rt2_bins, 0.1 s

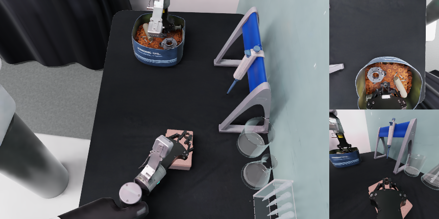R 558 69 68, 53 83 -16, 85 -53 1, 15. L 434 472 89, 1 -1 -100, -100 0 -1, 17. Camera 533 -286 888, -6 48 -88, 99 12 0

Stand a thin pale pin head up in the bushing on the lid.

0 128 128 128 128 128 128 255 128 128 132 128 128 128 255
